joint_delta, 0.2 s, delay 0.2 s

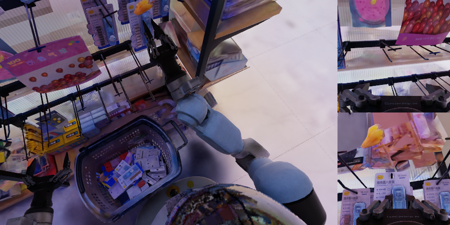R joints -39 70 7 125 24 -15 32, 573 -131 965, 90 6 44, 13 -98 -13, 24. L joints 95 -61 -71 -136 -42 33 21, 419 326 720, 93 -25 -25, -26 -96 -1, 104. Camera 121 27 1378, 36 -18 -91, -45 -89 0

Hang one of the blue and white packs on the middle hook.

R512506495468496519492487
